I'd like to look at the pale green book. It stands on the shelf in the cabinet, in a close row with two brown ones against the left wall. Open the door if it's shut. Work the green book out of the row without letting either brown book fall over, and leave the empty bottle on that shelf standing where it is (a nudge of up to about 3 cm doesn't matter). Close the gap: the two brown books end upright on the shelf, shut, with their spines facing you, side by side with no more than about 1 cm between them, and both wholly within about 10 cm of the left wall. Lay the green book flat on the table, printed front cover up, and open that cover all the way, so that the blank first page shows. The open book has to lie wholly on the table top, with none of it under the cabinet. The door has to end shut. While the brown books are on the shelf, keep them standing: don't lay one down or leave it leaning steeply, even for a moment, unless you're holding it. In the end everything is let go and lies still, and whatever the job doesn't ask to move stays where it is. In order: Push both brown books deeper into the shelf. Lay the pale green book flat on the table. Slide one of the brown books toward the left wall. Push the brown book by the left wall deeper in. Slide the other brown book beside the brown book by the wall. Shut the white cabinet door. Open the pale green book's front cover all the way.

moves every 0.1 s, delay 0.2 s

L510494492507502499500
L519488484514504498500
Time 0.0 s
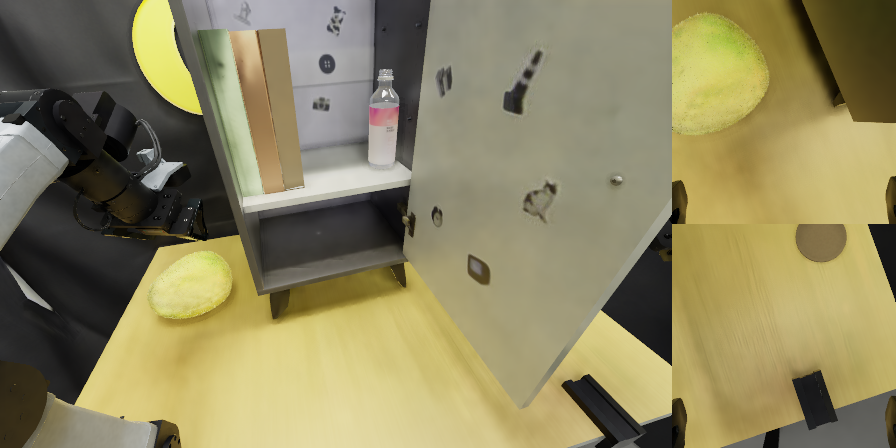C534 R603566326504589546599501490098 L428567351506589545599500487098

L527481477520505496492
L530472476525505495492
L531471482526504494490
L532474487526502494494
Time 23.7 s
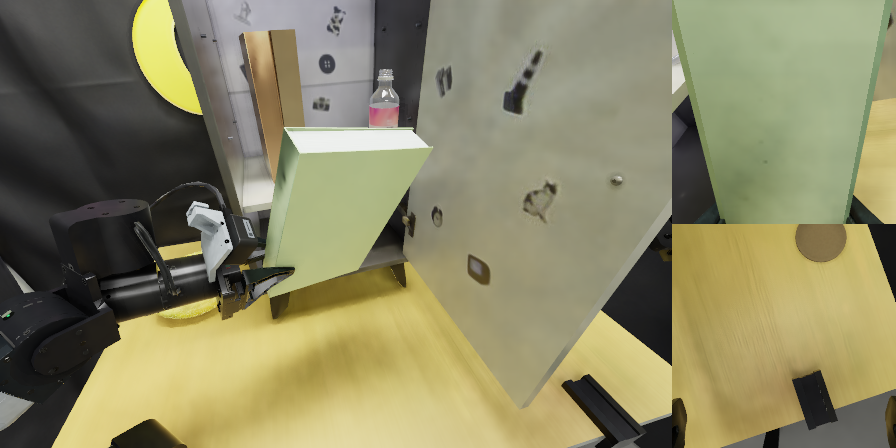C534 R603566326504589546599501490098 L482565327585522548537541417040

L511534496526516510490
L511533497525517509490
L511532497525517509490
L512533498525517508490
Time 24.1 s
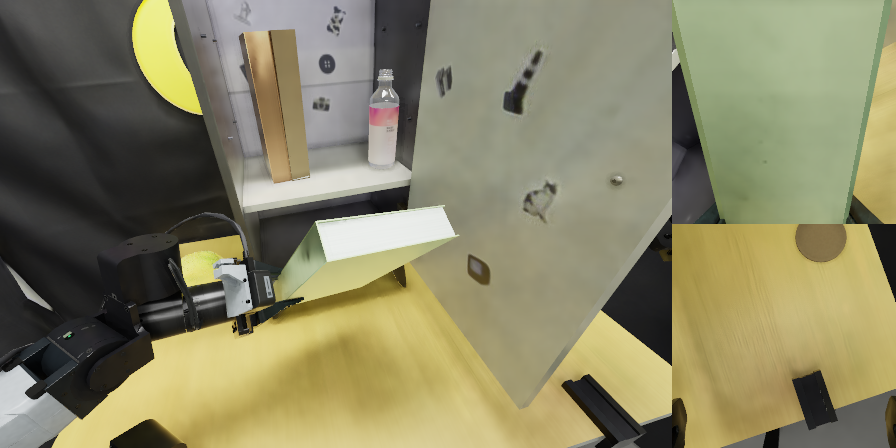C534 R603566326504589546599501490098 L484578327588522542520563425040

L512535498524517508490
L512537498523517508490
L512537498523517508490
L513536498523517507490
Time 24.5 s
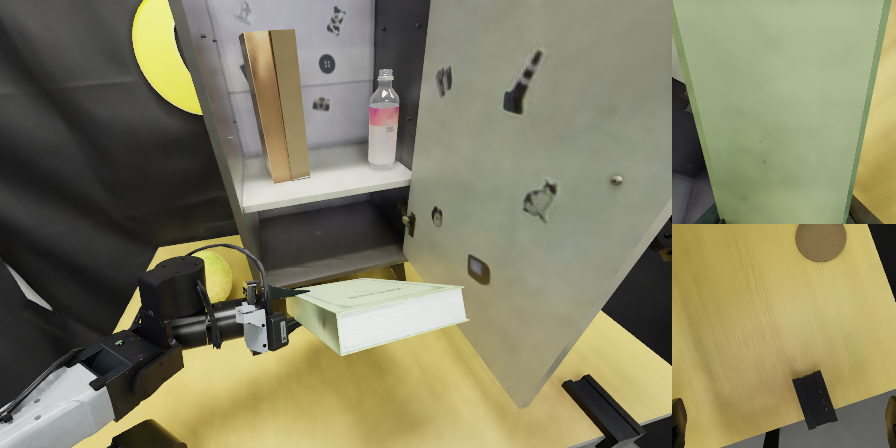C534 R603566326504589546599501490098 L487591328591524535502580440040

L514536498523517507490
L517535499522517507490
L519533501522517507490
L525528503520516507490
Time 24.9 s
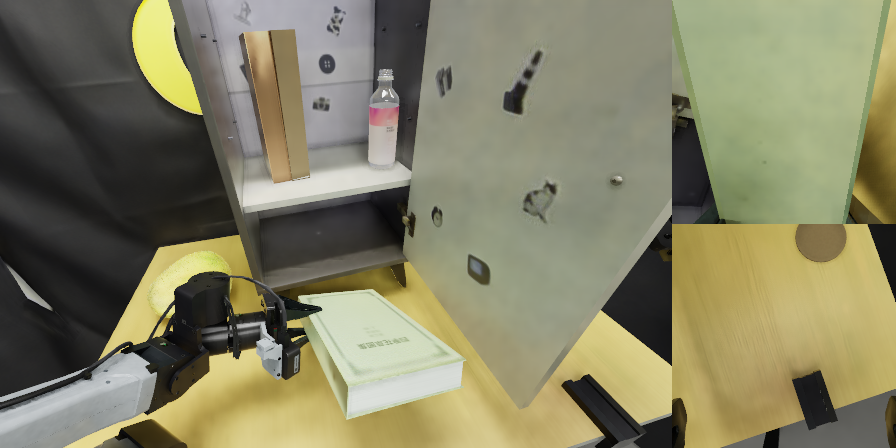C534 R603566326504589546599501490098 L491605331592527530487591460040

L528524506518514507490
L532519509514510506490
L533513516513506505490
L524504515509503502490
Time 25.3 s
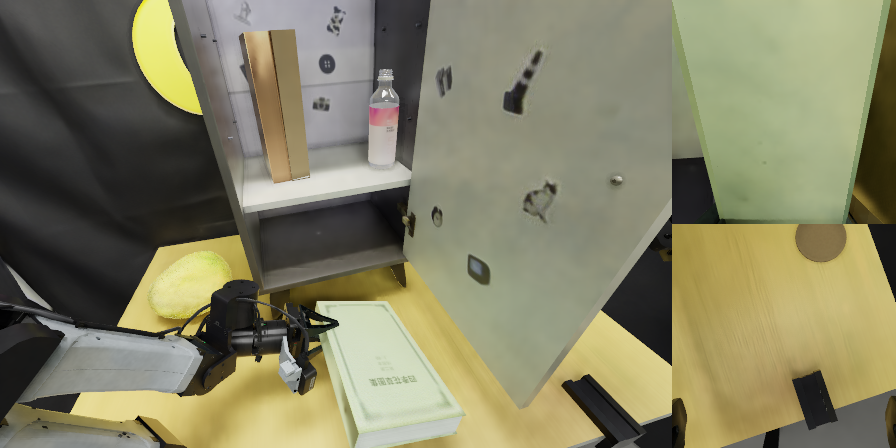C534 R603566326504589546599501490098 L499616333592532522472594480040

L520505514505501501490
L518508511502501501490
L520512509500501502490
L516512506
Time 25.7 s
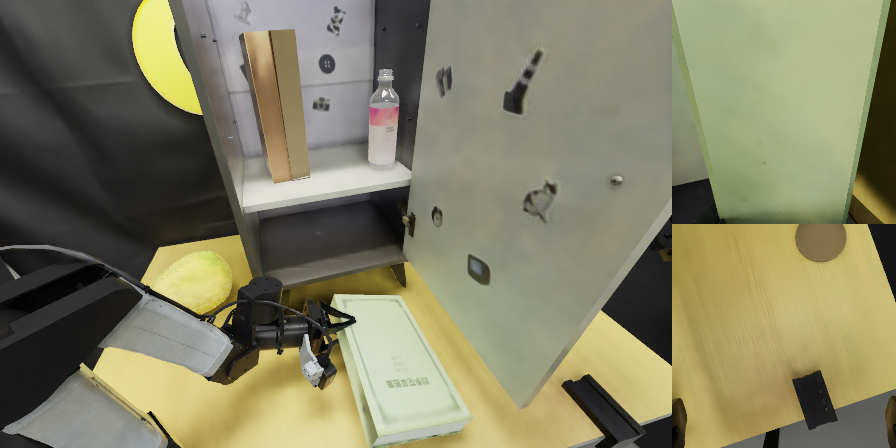C534 R603566326504589546599501490098 L506618338592531525470595493040

L512511503497501501490
L509511502496501500490
L508512500496501500490
L506509499495502500490
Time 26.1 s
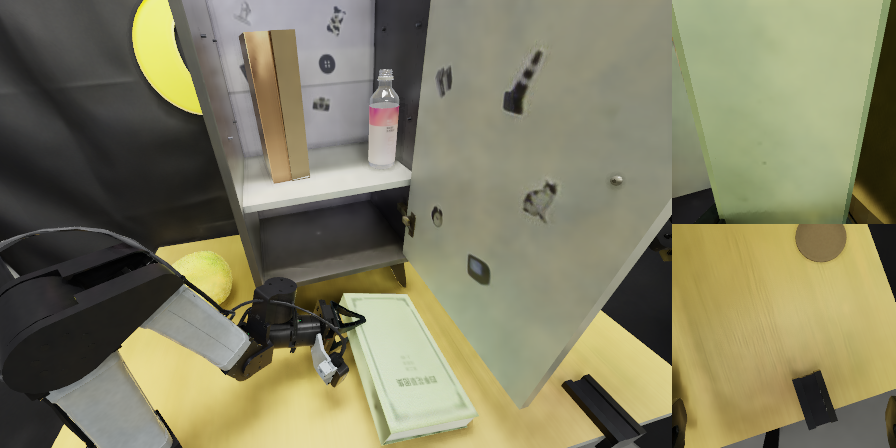C534 R603566326504589546599501490098 L510621340591532526468595495040

L506508498495502500490
L507507499495502499490
L508510499495502499490
L507512498494502500490
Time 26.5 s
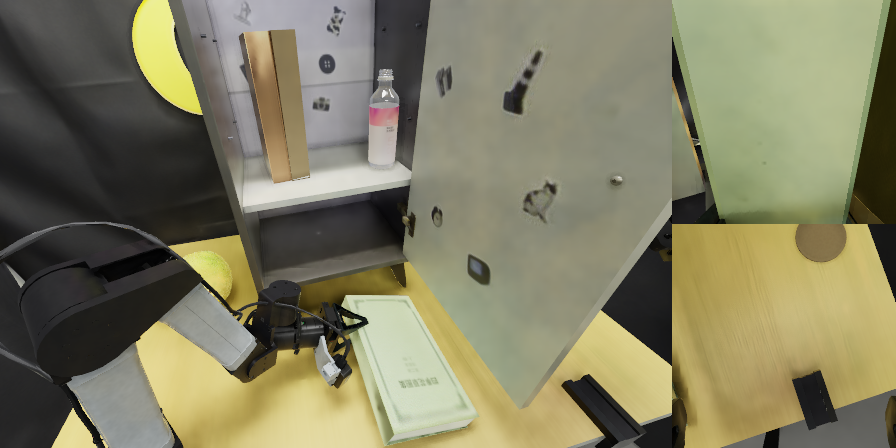C534 R603566326504589546599501490098 L511623341591532527468595496040

L505510497493502500490
L504507497494501500490
L502507496493501501490
L502507496493501501490
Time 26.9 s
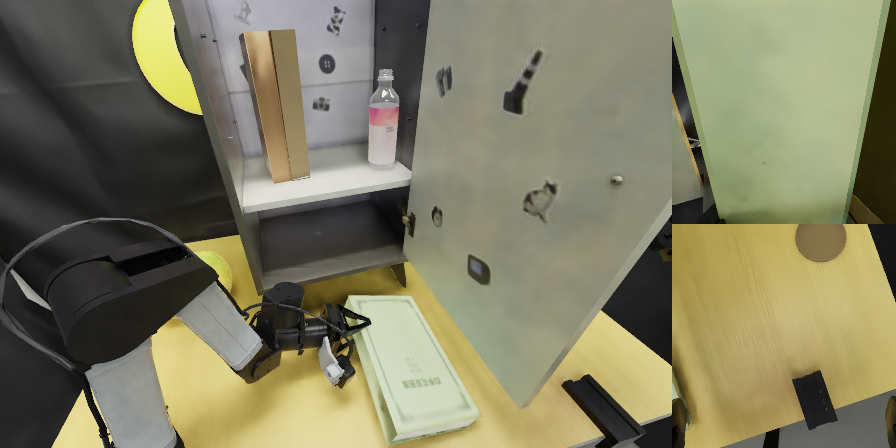C534 R603566326504589546599501490098 L512624341591531527468595497040

L501508496493501501490
L501508496493501501490
L501507497493501501490
L501507496493501501490
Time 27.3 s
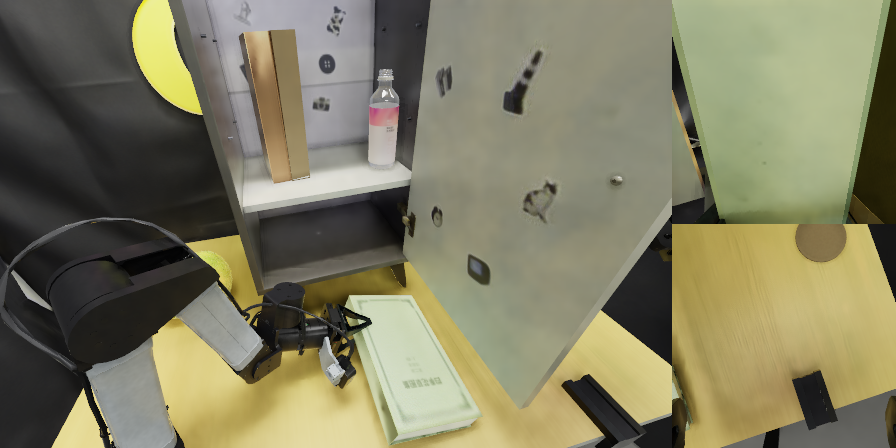C534 R603566326504589546599501490098 L513624341591531527468595497040

L501505496495502501490
L500504496496502500490
L500503496497502500490
L500502496
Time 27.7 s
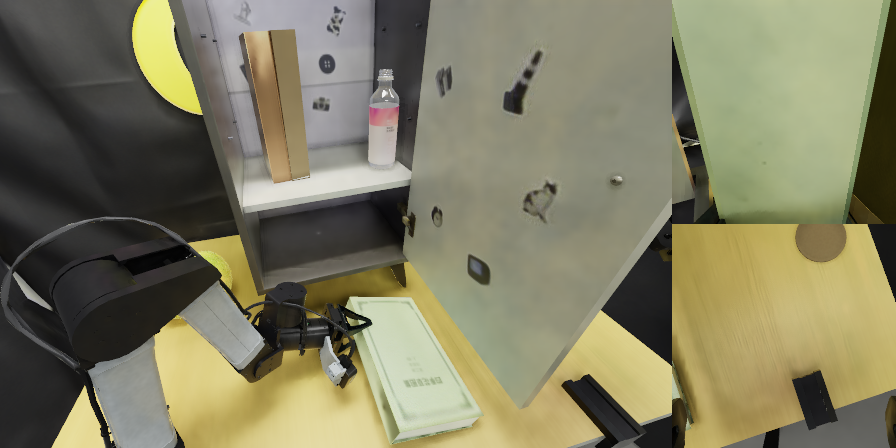C534 R603566326504589546599501490098 L513626341591533526468594493040

L500502497
L499502498
L499502498
L499502499
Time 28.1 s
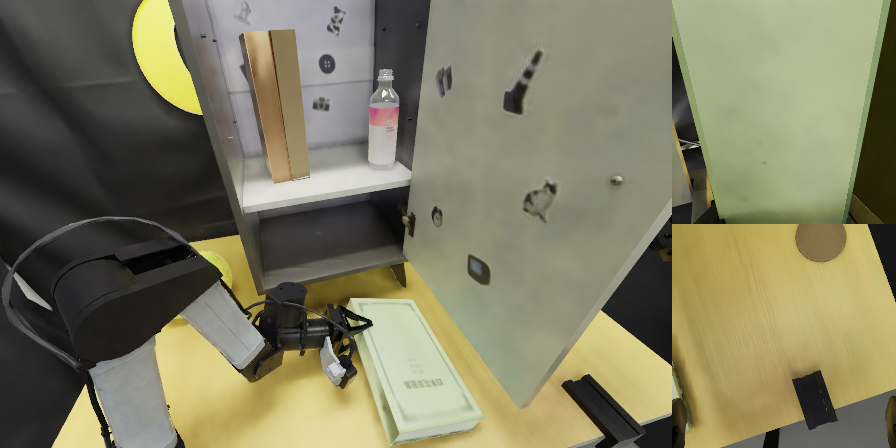C534 R603566326504589546599501490098 L513625340591533524468595492040

L499502499
L499502500
L499502500
L499502500
L499502499
L499502499
L499502499
L500502500500500501519
L502502500499500501519
L503502500499500502537
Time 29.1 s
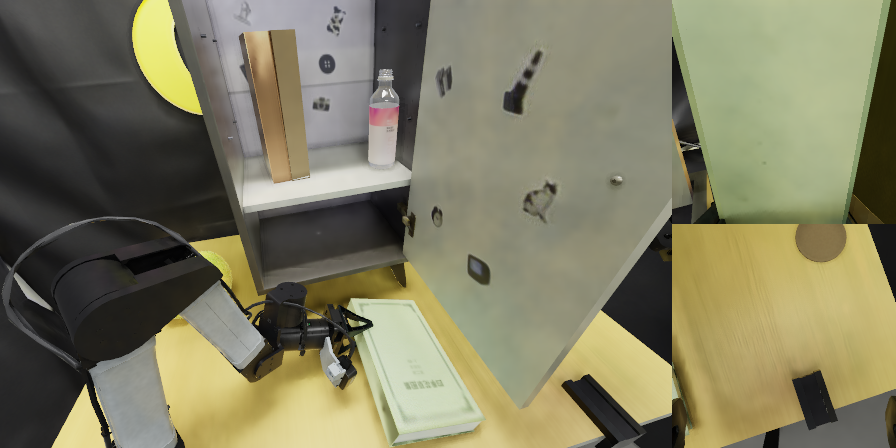C534 R603566326504589546599501490098 L513625340592532524469595492041

L502505502500499503521
L502507502499499507531
L502510502498499510521
L501513501496497517511
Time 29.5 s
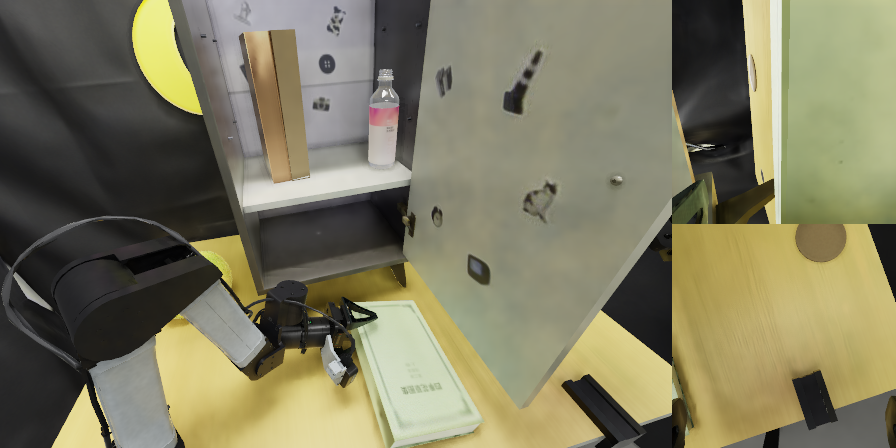C534 R603566326504589546599501490098 L514624340592531522470595492088

L499513501497496522500
L497513501497494526500
L492518502495493529500
L484524501494491529500
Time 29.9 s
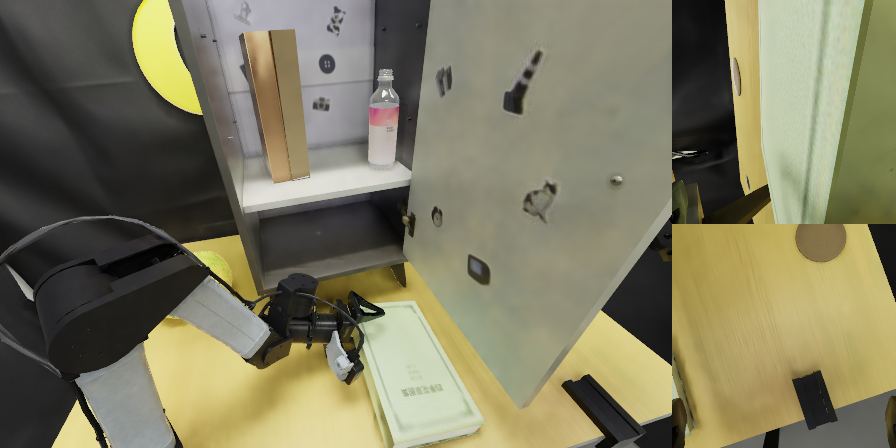C534 R603566326504589546599501490098 L518624341588542521460591488098

L477526499494490529500
L469521496496490523500
L464514495498491518500
L466495496496487509500
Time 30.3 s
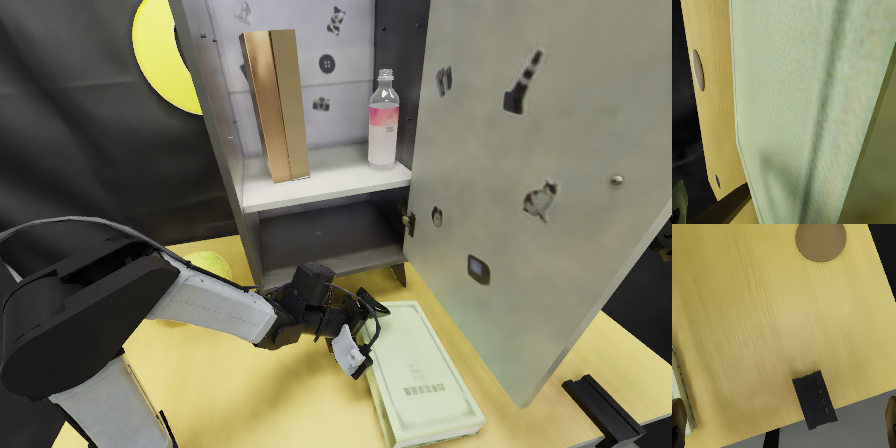C534 R603566326504589546599501490098 L516627341577560522444580479098

L467484496492483503500
L469477497488479498500
L468479497485477497500
L467490496482476498500
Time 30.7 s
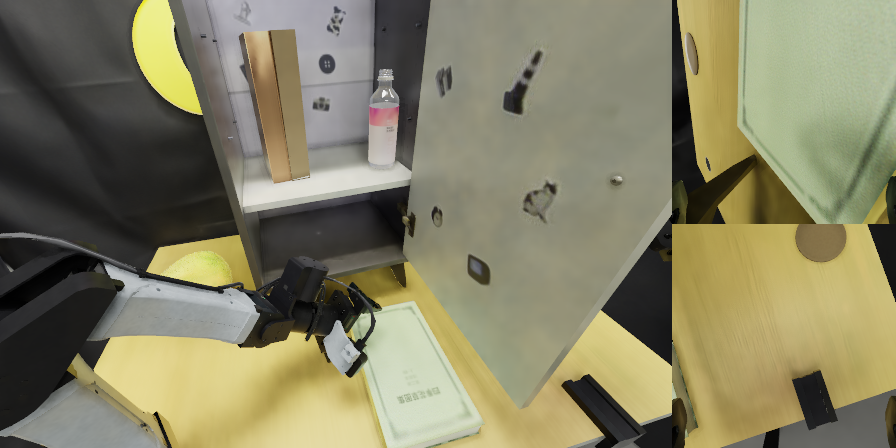C534 R603566326504589546599501490098 L512615340578555529452583472098

L467498496480475499500
L468501498481474498500
L468501501482473497500
L470501503484473496500
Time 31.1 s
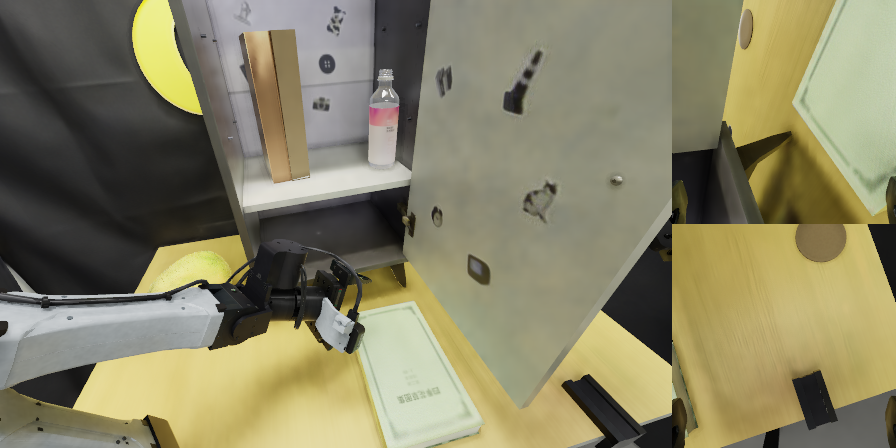C534 R603566326504589546599501490098 L509601340581546537472585455098

L472500504485473495500
L473500506486472495500
L475500506486472495500
L475500507487472494500
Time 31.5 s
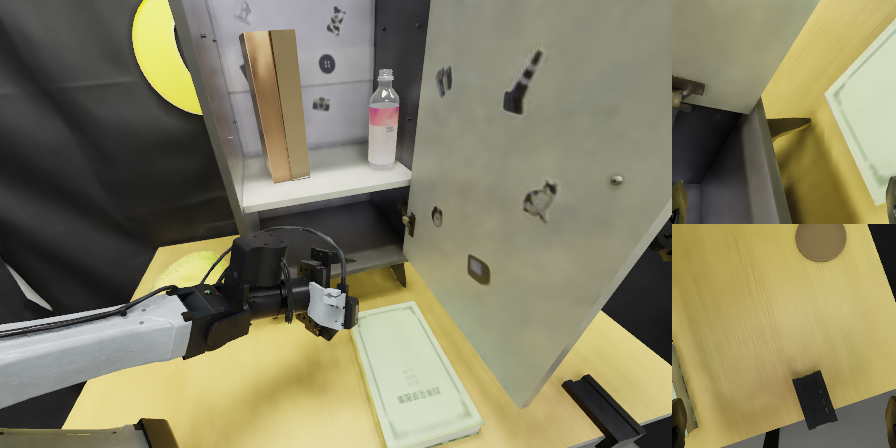C534 R603566326504589546599501490098 L504590341579537548497582443098

L475498510488471494500
L475494512489470493500
L475490513490470493500
L474485514491470492500
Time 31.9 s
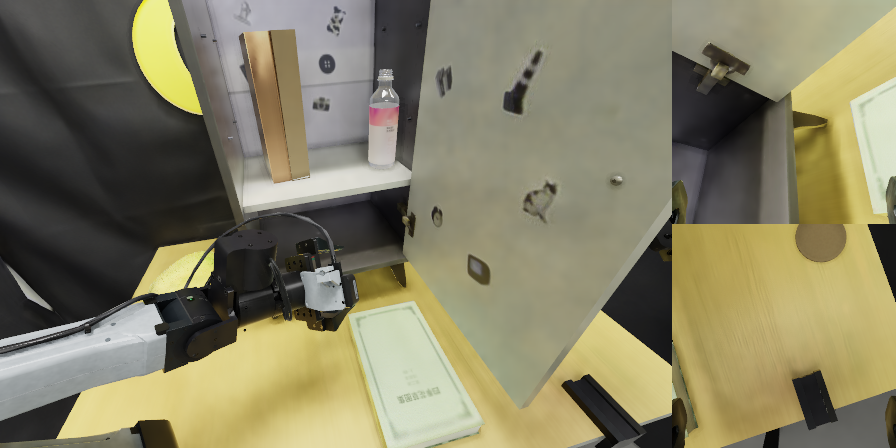C534 R603566326504589546599501490098 L502583341574531559521574436098

L474482515491469491500
L473482514491469491500
L473484514491469492500
L471485514491468492500
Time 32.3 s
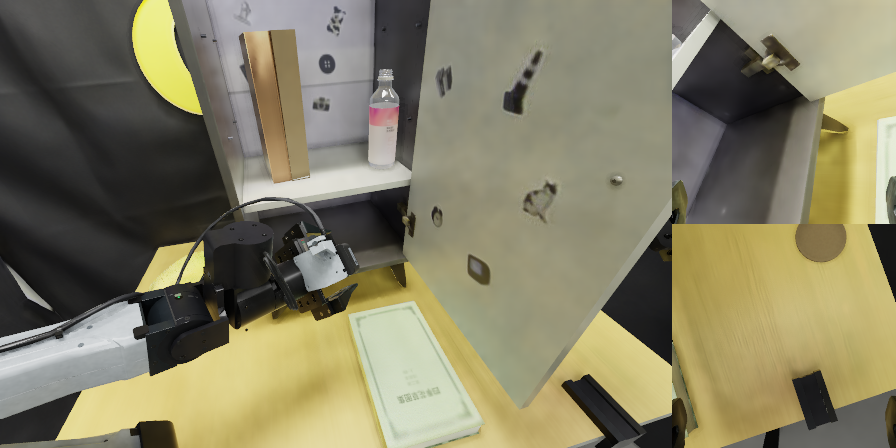C534 R603566326504589546599501490098 L500573342566523571546563437098

L470486514492468492500
L470487514491468493500
L471490514491468494500
L470490515492468494500
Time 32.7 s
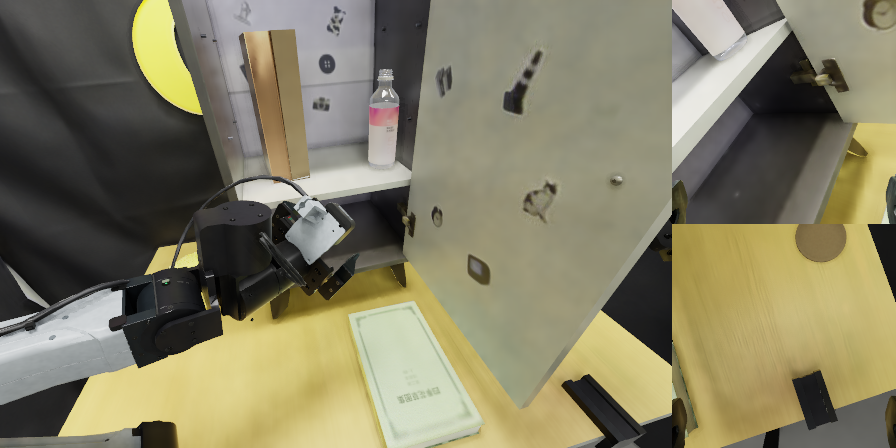C534 R603566326504589546599501490098 L498561344554517583569547445098

L469491515492467495500
L468492516494467495500
L468491515495467495500
L467493516497467496500
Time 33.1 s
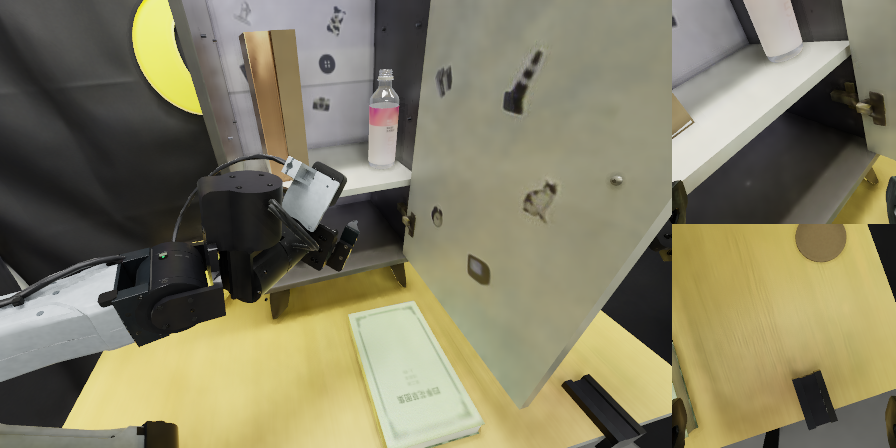C534 R603566326504589546599501490098 L495551347537515592587528460098

L467492517498467497500
L467494520500467498500
L467495521502466499500
L467498522503468500500
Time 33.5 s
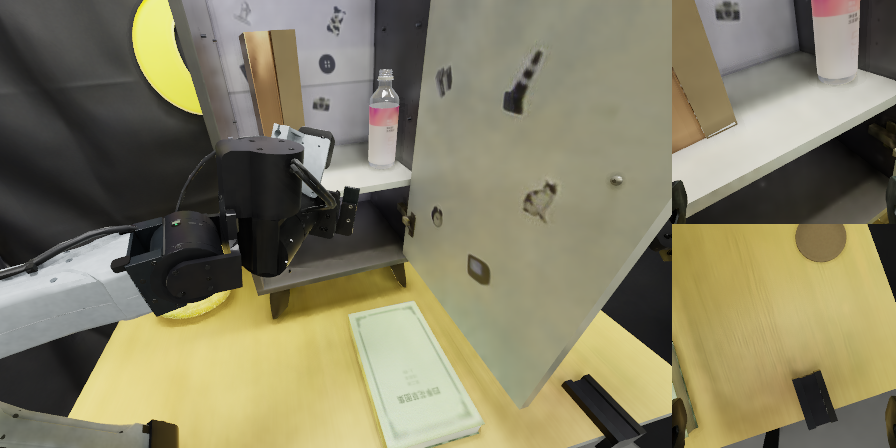C534 R603566326504589546599501490098 L492543352518512598597512481098

L467498521504469501500
L469497518505473502500
L474499510503479505500
L476500508502481506500
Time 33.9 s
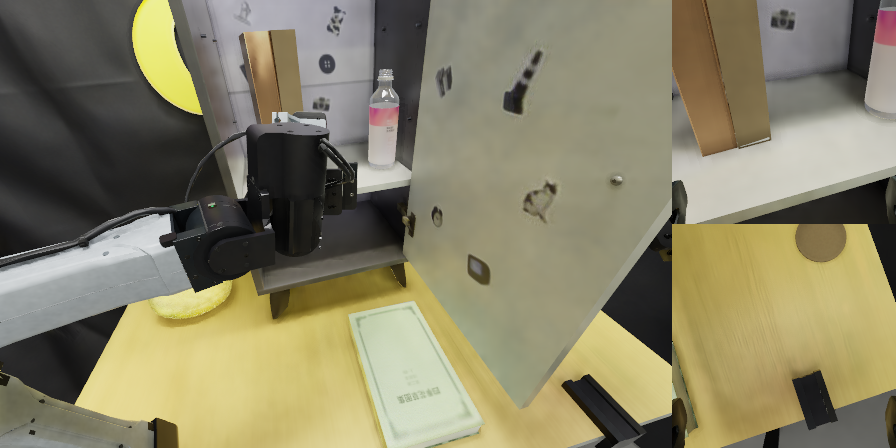C534 R603566326504589546599501490098 L489541359497507600600503503098

L478501507501482507500
L479503508500482508500
L480505508499483509500
L481505507498483509500
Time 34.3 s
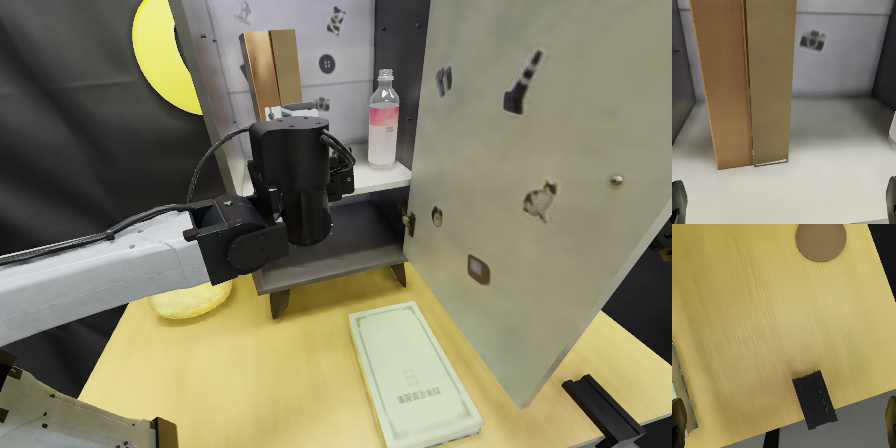C534 R603566326504589546599501490098 L486538362488502599599495512098

L481504506498483509500
L482505505497485510500
L483508502496487511500
L485510500495489512500
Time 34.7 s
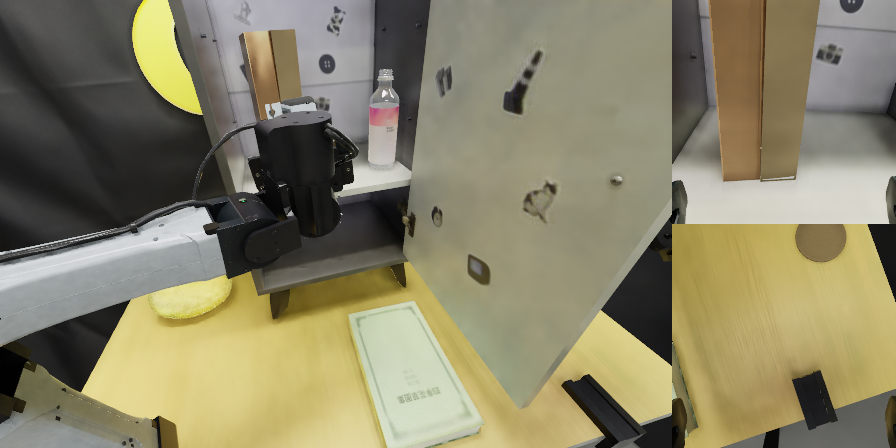C534 R603566326504589546599501490098 L485536365481499598598491519098

L486511499494490512500
L487512500494490513500
L488513500493490513500
L489512500494491512500
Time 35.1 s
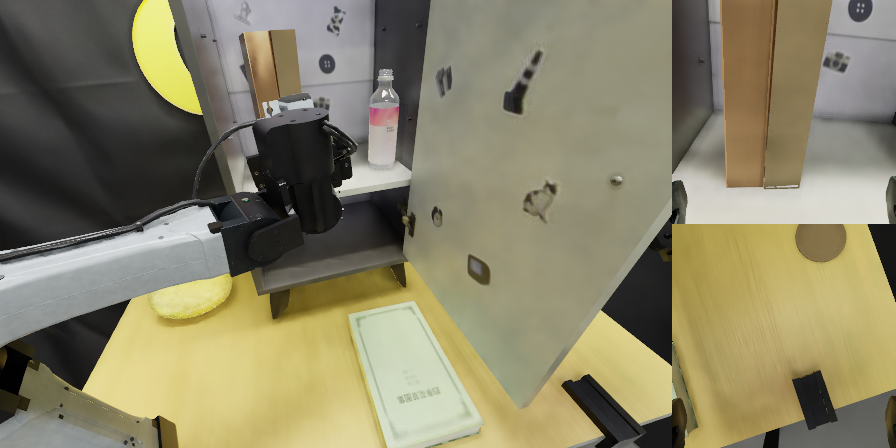C534 R603566326504589546599501490098 L484535365478499598597490521098

L492510499495494510500
L494507499496496507500
L496505499498498504500
L498504499
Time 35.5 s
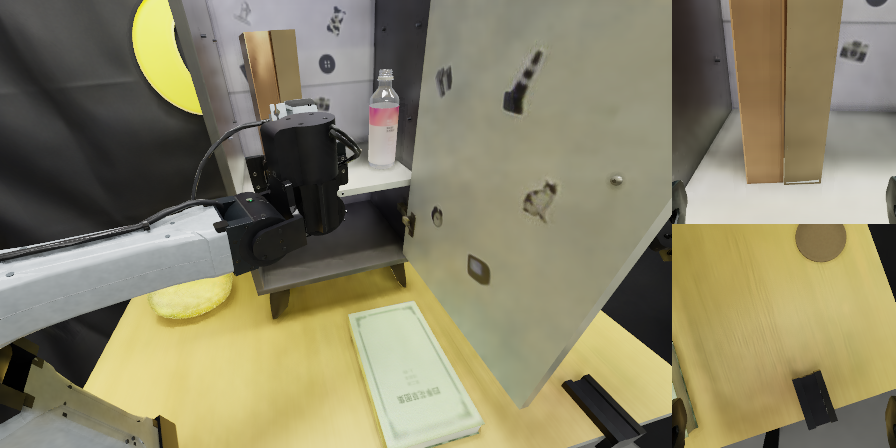C534 R603566326504589546599501490098 L482538365472500596596500528098

hold
hold
hold
hold
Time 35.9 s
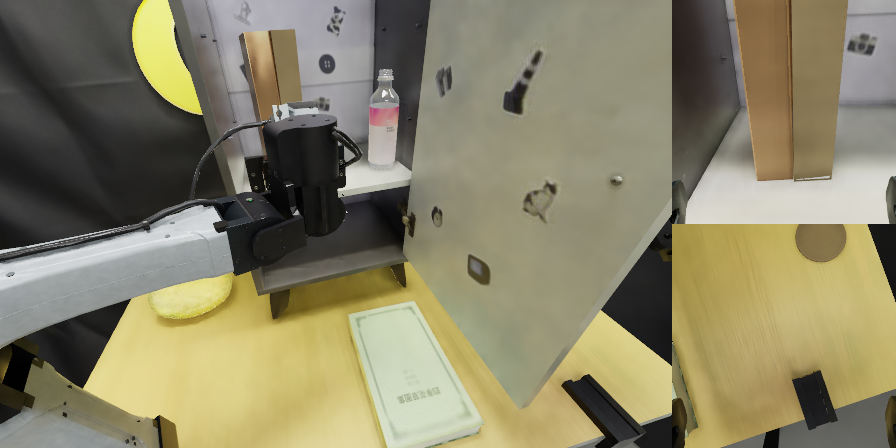C534 R603566326504589546599501490098 L481538365471501596596503529098

hold
hold
L500497500
L500497500
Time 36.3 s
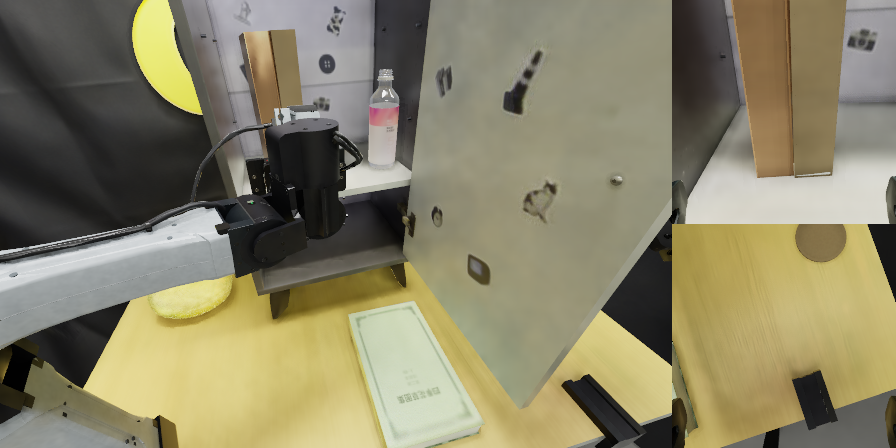C534 R603566326504589546599501490098 L481539365471501596596504529098

L500498500
L500498499
L499498499
hold
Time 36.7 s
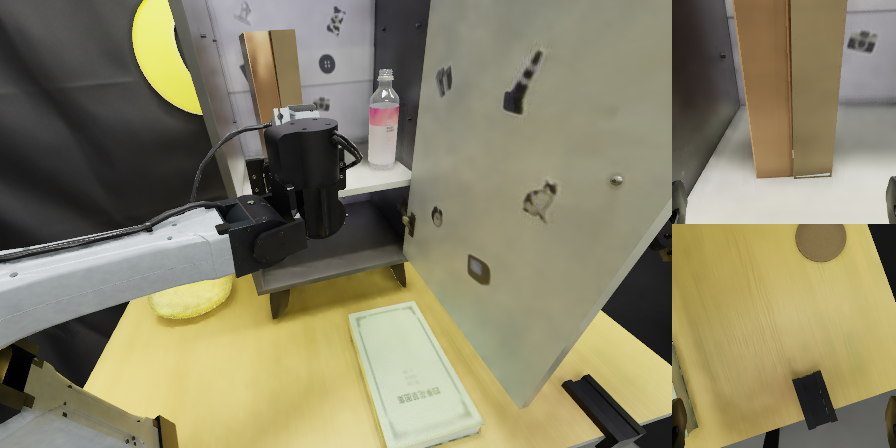C534 R603566326504589546599501490098 L481539365471501596596503529098

hold
hold
hold
hold
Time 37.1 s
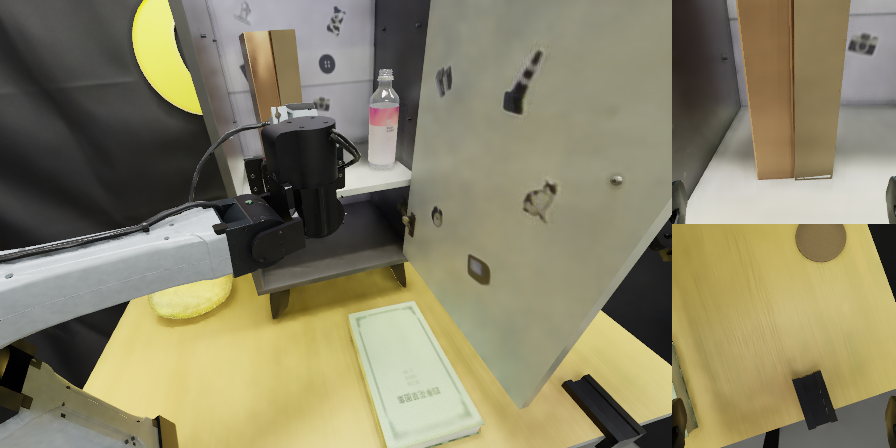C534 R603566326504589546599501490098 L481538365471501596596502529098

L495504508500500500489
L490508515500500500489
L486512521499500500483
L486512522500501500489
L489510523500502499486
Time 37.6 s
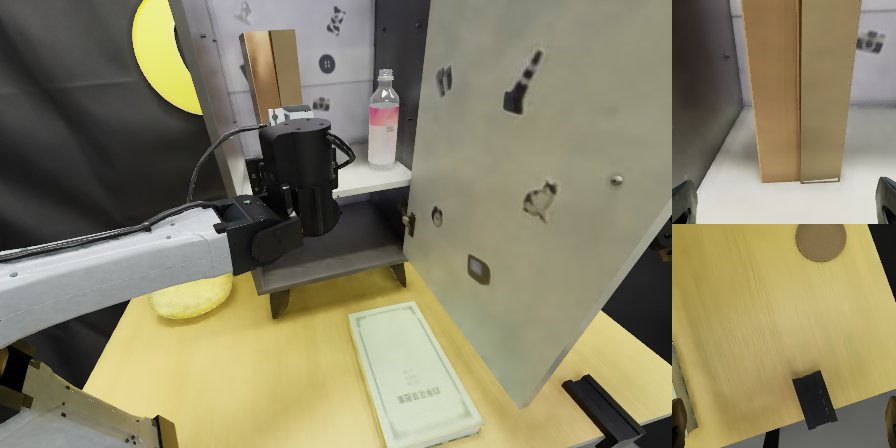C534 R603566326504589546599501490098 L477541368469501595595503531083

L490509524501503499492
L493505527501503499495
L495505529501503499500
L500504527
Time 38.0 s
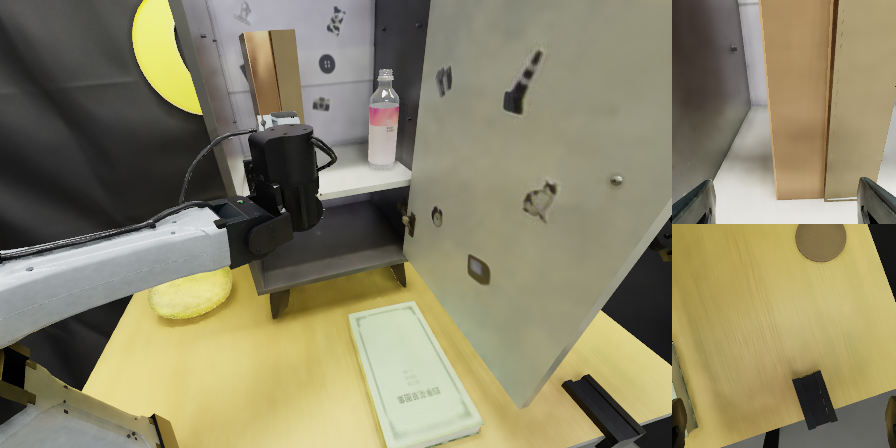C534 R603566326504589546599501490098 L471543375468501595595502532070

L504504525500503500500
L505499522500503500500
L504495520501503499500
L502493520
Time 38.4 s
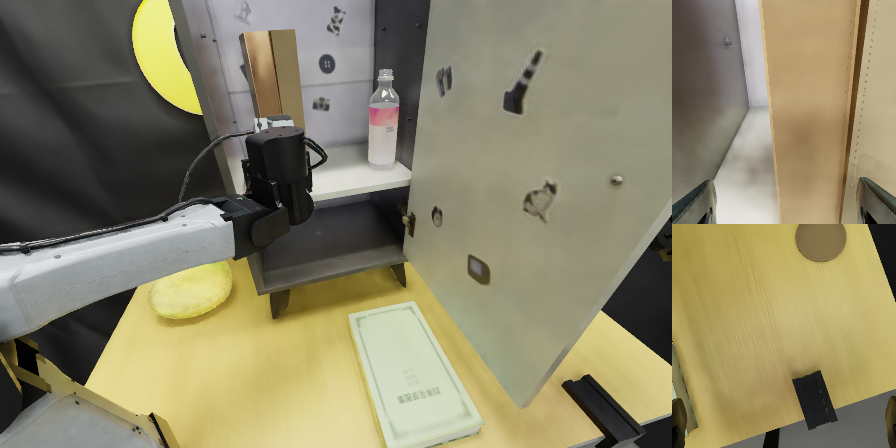C534 R603566326504589546599501490098 L469546382469502595595504531069

L502495520
L501497521
L499498524
L497499524
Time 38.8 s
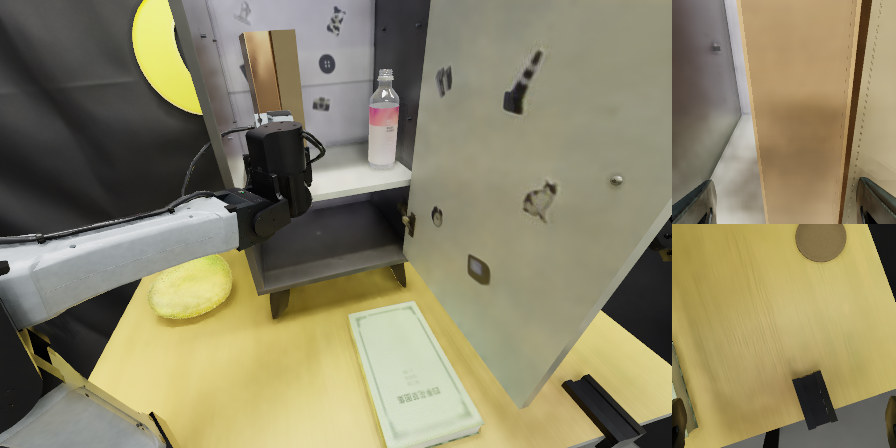C534 R603566326504589546599501490098 L469544386471502596596503529069

L497500525
L498501519500499500460
L499502514500499500460
L497502510500498500460
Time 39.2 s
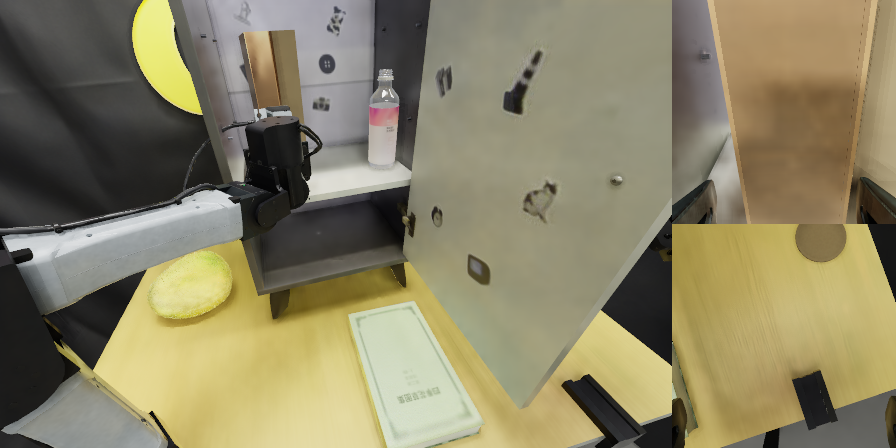C534 R603566326504589546599501490098 L469544391473501596596502527050

L496502509500498500461
L496501509500498500461
L496502509500497500461
L495501502500498500490
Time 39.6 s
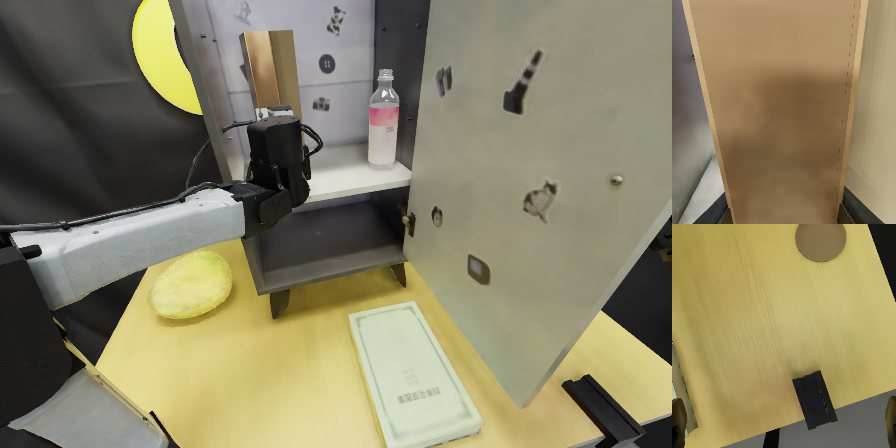C534 R603566326504589546599501490098 L469544392473501596596502527041

L494501494
L494501486499500501490
L493501480499501501490
L492501475
